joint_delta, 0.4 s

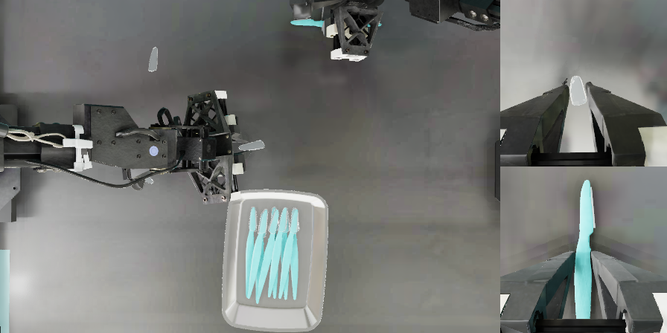R joints -39 20 24 23 34 -57, 232 -109 14, -2 33 -94, 100 0 -2, 9. L joints 2 14 26 6 26 169, 29 21 47, 6 -40 -91, 99 15 0, 12. Camera -12 -9 870, 1 2 -100, 1 -100 -2

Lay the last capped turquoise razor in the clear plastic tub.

R502476491486519523491 L500500500500500500488
